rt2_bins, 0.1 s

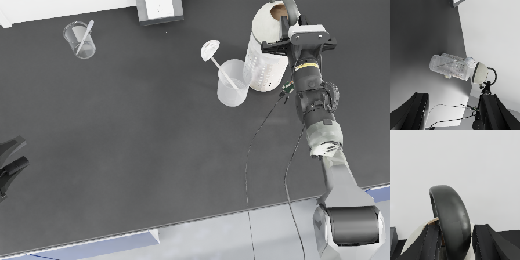R 601 -378 304, 99 -11 -6, -11 -99 1, 25. L 401 241 291, 62 -70 -34, 32 -18 93, 42. Camera 98 -55 990, 38 -7 -92, -19 -98 0

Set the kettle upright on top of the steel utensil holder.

0 128 128 125 128 128 128 255 128 128 128 128 128 128 147
